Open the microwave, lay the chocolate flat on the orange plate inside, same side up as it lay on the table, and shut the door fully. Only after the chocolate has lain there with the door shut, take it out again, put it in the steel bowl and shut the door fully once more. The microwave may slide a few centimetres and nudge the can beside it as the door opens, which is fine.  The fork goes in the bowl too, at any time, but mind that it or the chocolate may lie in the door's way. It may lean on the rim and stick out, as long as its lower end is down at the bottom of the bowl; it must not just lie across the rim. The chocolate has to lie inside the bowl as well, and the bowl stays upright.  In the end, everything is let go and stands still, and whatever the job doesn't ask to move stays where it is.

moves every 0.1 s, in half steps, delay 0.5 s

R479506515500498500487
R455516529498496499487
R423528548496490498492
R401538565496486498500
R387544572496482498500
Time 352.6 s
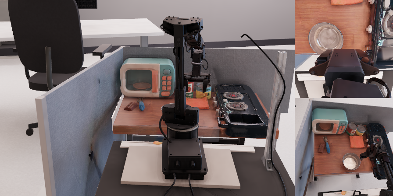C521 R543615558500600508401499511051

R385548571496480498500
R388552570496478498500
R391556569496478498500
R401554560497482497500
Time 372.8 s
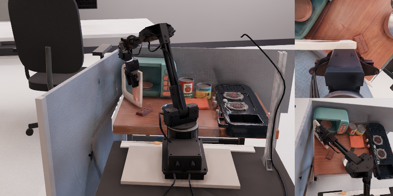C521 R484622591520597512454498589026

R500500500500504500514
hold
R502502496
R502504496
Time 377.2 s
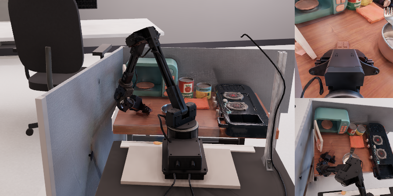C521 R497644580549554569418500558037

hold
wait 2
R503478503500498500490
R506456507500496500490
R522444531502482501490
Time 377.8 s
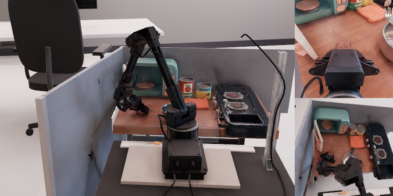C521 R497644580548554569418499558033

R536440554503470503490
R549446579502462501490
R548452598502456501490
R520466608502460501490
R493476614502468501490
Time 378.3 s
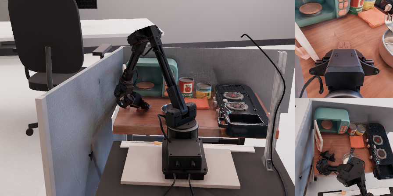C521 R497640582546553571416500554033

R469488600502474501490
R460508579498480499490
R466508555498488499490
R480506537499492502490
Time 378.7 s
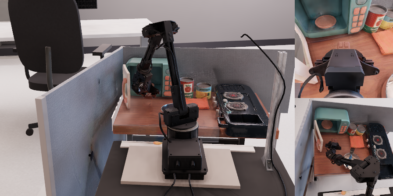C521 R504631599522554581404499527033

R491504516
R498502506
hold
hold
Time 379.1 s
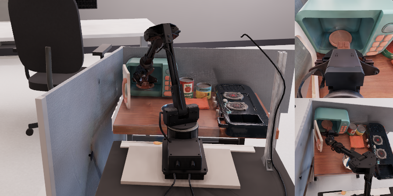C521 R498628618508552585400500509033

hold
hold
R502506520
R504510541
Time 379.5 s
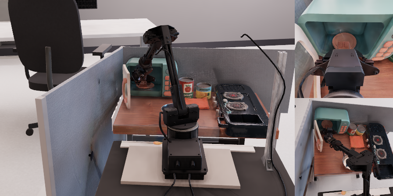C521 R497628622505552585400499507033

R507514551
R510516554
R506514548
R504516541
R502514527
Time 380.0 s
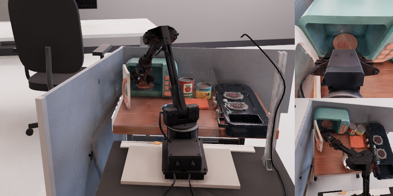C521 R496629624505553585400499506033

R499514517
R500508506500500500519
R499502502500500500519
R500498500500500500514
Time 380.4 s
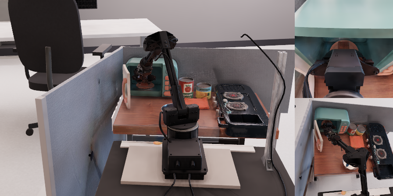C521 R498631634505553585400499506033

hold
hold
hold
hold
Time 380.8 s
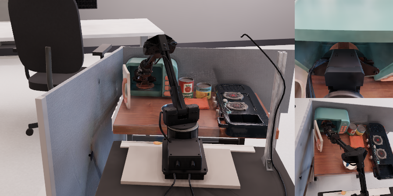C521 R498634637505553585400499507043

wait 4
R499488487
R498478473
R497474451
R492472436
R497460429501510498465
R495446429503520499465
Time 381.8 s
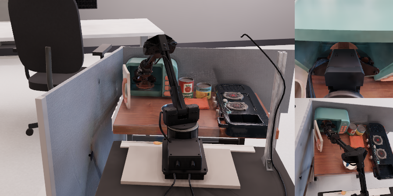C521 R498634637505553585400499507051

R498416438502540501478
R502398444497556501495
R474396437478562510500
R443402428465560522500
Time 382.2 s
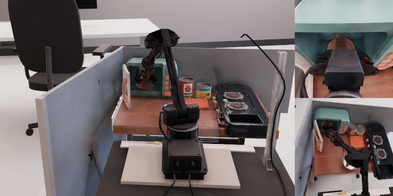C521 R500630628507554584400498509045

R405428426453548539500
R385456423447538549500
R387490444458536543500
R395526465467536532500
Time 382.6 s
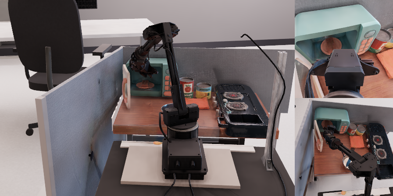C521 R502616614535559573410500543016

R426544484483530515500
R453542498496520500500
R479524498499510497500
R491510496
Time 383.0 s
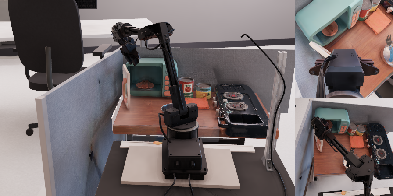C521 R484601600533587536431496573016

R496502494
R496502494
R496502494
R498502495
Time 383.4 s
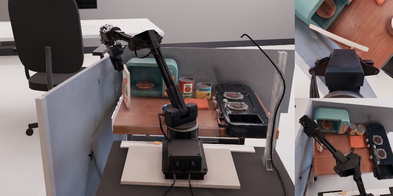C521 R471608598528594521446497584016

R498502495
R497502497
hold
hold
hold
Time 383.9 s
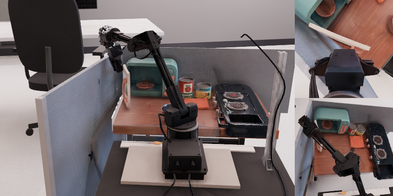C521 R471608598528594521446497584016

R511516500498498499500
R516530503498496499500
R537522505500486500500
R552506506502476501500
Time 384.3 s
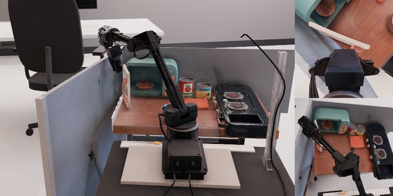C521 R470608597528594521446498584016

R569492516501466503500
R581488525503458503500
R583490535504458502500
R579490540504458502500
R568492546503460503500
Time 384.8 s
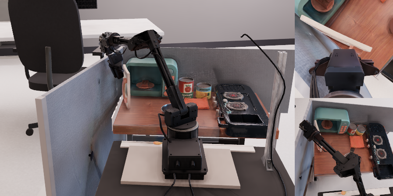C521 R473614596528594521440501580016

R560492549503460503500
R555494556504460502500
R551498560502462501500
R538496559504468502500
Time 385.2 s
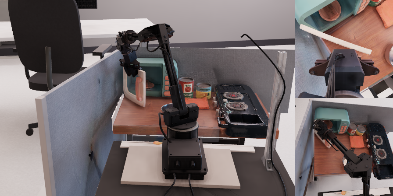C521 R487614601520594529417501556016

R531502554504474502500
R519500538502484501500
R513500525502492501500
R510498517502492501500
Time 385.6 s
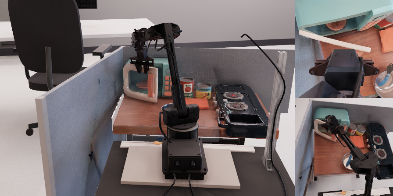C521 R497612610510594533404500527016

R508500516499494502500
R510500513
R510500508
R508498506
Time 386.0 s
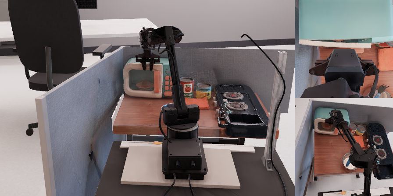C521 R501612619503593537401499511016

R508500506
R508500506
R508500506
R507500503
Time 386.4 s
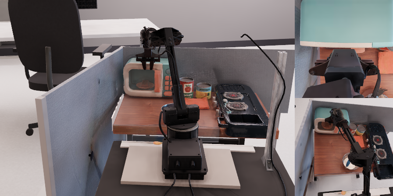C521 R501612621502593535400499507016

R507500503
R506500502
R506500502
R506500502
R504500502
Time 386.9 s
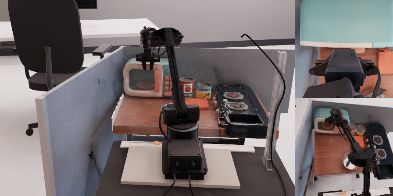C521 R501612621502594535400499507016

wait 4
R500498489502500501535
R500500480502500501535
R502500470498500499523
R497492462498498499505
R508496466493498501500
R522502473484498502500
R530506480482498501500
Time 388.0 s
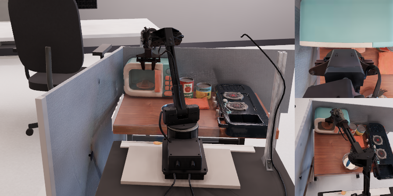C521 R502613621501593536400499507028

R528506486486500503500
R508502490493500501500
R492500492
R486500492
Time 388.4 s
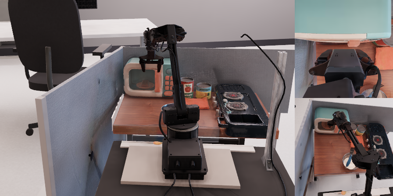C521 R506614616502594533400499507050

R486500492
R486498492
R485498494
R489498495
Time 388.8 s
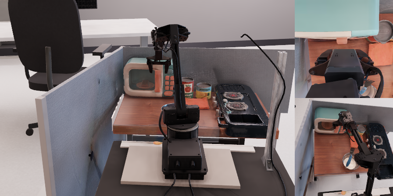C521 R512614614502596527400499509050

R493498497
R494500498
R494500498
R496498498
hold
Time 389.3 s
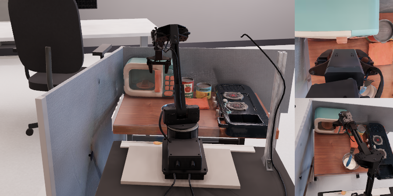C521 R512614614502597526400499509050

hold
hold
hold
R501520518
R504540536
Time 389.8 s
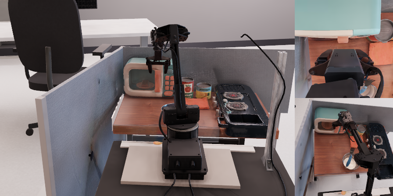C521 R512614614501597526400499508050

R505544535
R506540526
R505518515500502500460
R503504508500500500460
R505502504500500500472
R504502506502502501484
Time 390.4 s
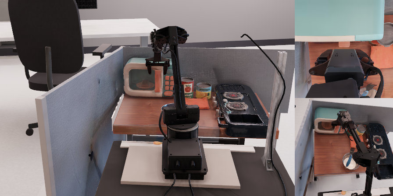C521 R511618617501597526400499508050

R505502504502502501484
R505502504502500501484
hold
hold
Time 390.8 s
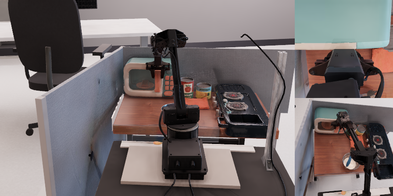C521 R512621619501597524400500508026

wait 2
R497500492500508500490
R494500482500516500490
R489498469503528499490
R487500458500536500490
R476496449502548501490
R468498441502556501490
R458496441502560501490
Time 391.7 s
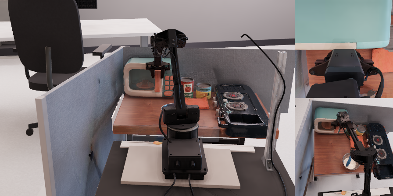C521 R511621619502597524400499509026

R452498445502558501490
R447498452502558501490
R441502454502560501490
R436502462502560501490
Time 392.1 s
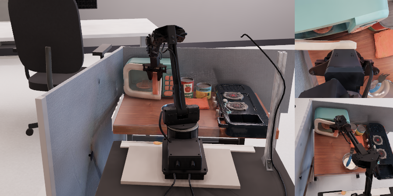C521 R508621609508597523406500534026

R431502469502558501490
R429504477503556499490
R428504485503556499490
R444504494503544499490
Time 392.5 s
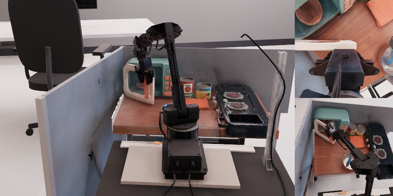C521 R497621598517597516427501569026

R462502502503532499490
R483502504502516501519
R496502505502504501519
R504502506503502499515
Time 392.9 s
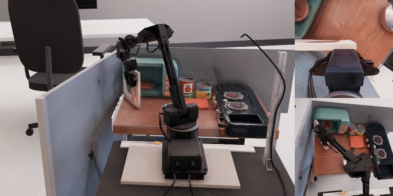C521 R482621591522597508462500593026

R505500504
R505498504
R505498504
R506498502
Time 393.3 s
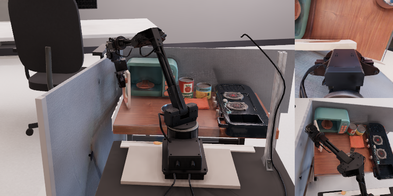C521 R474622590523597505480500598035

hold
hold
hold
hold
R490476498500498500508
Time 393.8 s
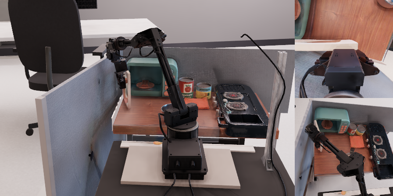C521 R474622590523597505481500598044

R478454495500498500508
R488428488501484492500
R501414483504468486500
R522418483512448472500
R542424492520434463500
R569462512526434454500
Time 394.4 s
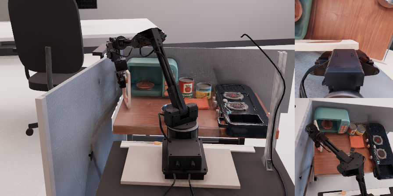C521 R474620591522597505482499598048

R582496532533438453500
R589530552538442455500
R589550566540446461500
R569572574533444473500
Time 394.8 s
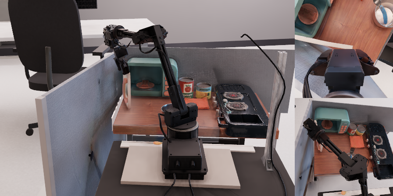C521 R478605590534592518458498591051

R542586576523438481500
R507586566508440490500
R492592551496446494500
R486566538497462497500
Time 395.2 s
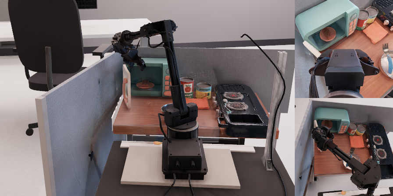C521 R493606600543568560421496561051

R487546525494474498500
R489520515496486498500
R498506506
hold
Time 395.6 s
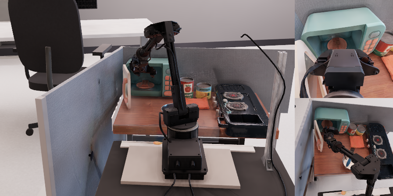C521 R499619616516551584402497521051

hold
R501508522
R504514543
R507518555
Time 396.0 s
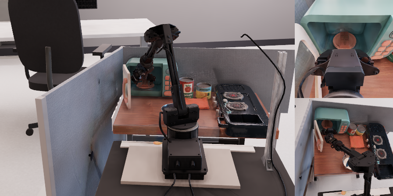C521 R497627620503553584400498505051

R508522558
R506520552
R506522544
R503520529
R502518520
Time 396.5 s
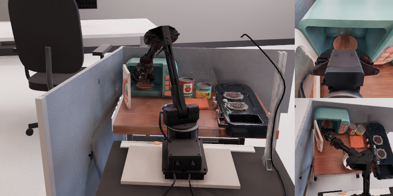C521 R497628624503553585400499504051

R501512509500500500472
R498506504500500500472
R500500500501500498483
R500500500500500500492
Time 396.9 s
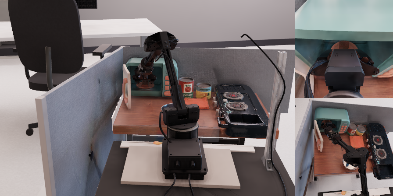C521 R498631635503553585400499504051

R500500500500500500492
R500502500501500498492
hold
hold
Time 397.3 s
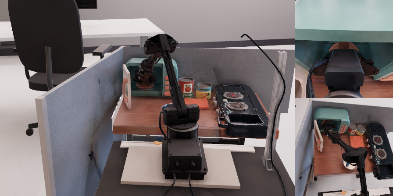C521 R498633637503553585400499504031

hold
hold
hold
hold
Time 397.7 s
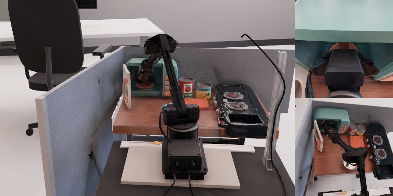C521 R498633637503553585400499504031

hold
R500488489
R500474480
R498476458
R494474441
R500472422500500500490
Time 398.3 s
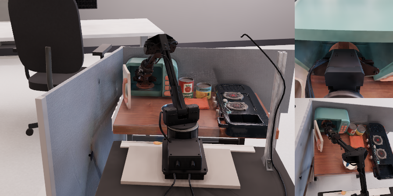C521 R498633637503553585400499504031

R501468409498500499490
R518452395496508498490
R536440387494514500490
R547432383492518503490
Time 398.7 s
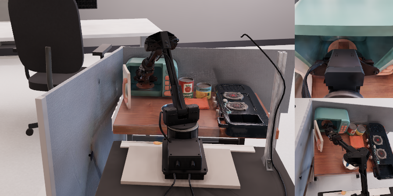C521 R499632634503553584400498505031

R551432383493518501490
R556446378488520504490
R558456377482520506490
R566482380475522509490
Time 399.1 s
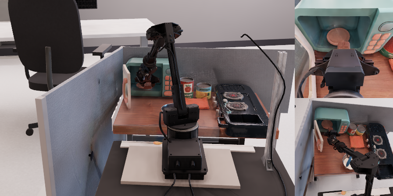C521 R502627613507557582400499510031

R573506383467524512490
R574534401461522514490
R568546420461520516490
R550542447470516514490
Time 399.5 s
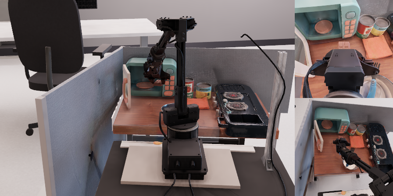C521 R513617589517565574403499523031

R536534465479512509490
R517520481488506504490
R506508490
R500504494
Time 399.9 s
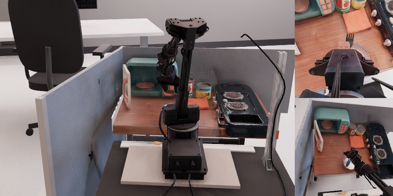C521 R525620567518583553406498535031

R500504494
R500504494
R500504494
R500502496
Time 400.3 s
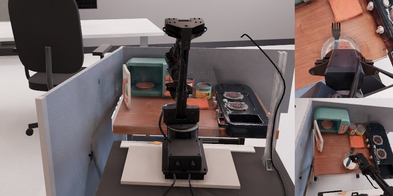C521 R531624562517589543409498541031

hold
hold
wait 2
R503524499
R503550497
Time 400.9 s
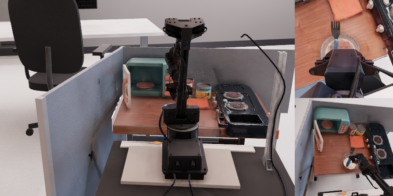C521 R531625561517589542409498541031

R503556497
R502548496
R501528498
R500516500
R499506502502498501514
R498502504502498501509
